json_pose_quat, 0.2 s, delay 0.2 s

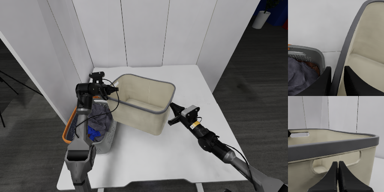R 374 -96 409, 86 51 1, 51 -86 -2, 0. L 512 247 396, 68 -21 -70, -12 -98 17, 16. Camera -73 72 968, 68 -3 -73, -5 -100 0
{"right": {"position": [0.374, -0.096, 0.409], "rotation": [0.196, -0.679, -0.180, -0.684], "gripper": 0.000}, "left": {"position": [0.512, 0.247, 0.396], "rotation": [0.104, 0.922, -0.025, 0.373], "gripper": 0.016}}

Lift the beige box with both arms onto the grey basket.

{"right": {"position": [0.383, -0.042, 0.411], "rotation": [0.220, -0.673, -0.218, -0.672]}, "left": {"position": [0.487, 0.266, 0.439], "rotation": [0.125, 0.896, -0.015, 0.425], "gripper": 0.000}}
